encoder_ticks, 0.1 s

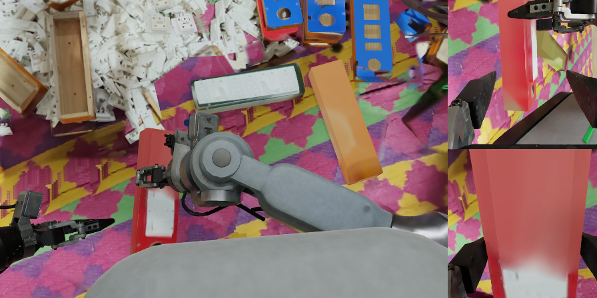R joints -48 73 -32 97 107 -22 63, 278 128 141, 7 42 -91, -11 -90 -42, 78. L joints 100 -8 -5 -103 -94 12 33, 207 223 224, 22 -78 -59, -12 -62 77, 68. Camera 96 16 1201, 22 -2 -97, -9 -100 0
1501,2882,1689,3154,3270,1795,2767,78,3185,1960,1994,874,983,2182,2421,68

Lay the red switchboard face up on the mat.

1526,2903,1647,3130,3278,1805,2832,36,3240,2067,1999,857,916,2110,2461,70
